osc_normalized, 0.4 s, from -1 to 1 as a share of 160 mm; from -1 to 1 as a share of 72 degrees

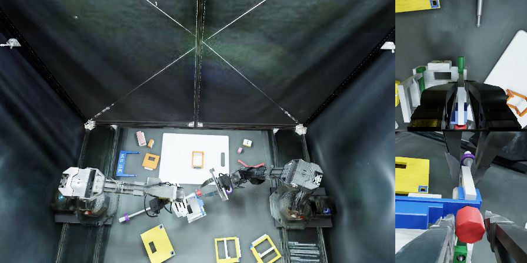R 36 -21 144, -39 91 -13, 90 41 15, 22. L 4 55 134, 4 -9 -100, 92 39 0, 9. Camera -177 10 1254, 42 -2 -91, 2 -100 3

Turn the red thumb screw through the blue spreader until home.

[0.021, 0.015, 0.004, -0.236, 0.544, -0.102, 0.38, -0.010, -0.005, -0.002, -0.002, -0.001, -0.006, 1.00]
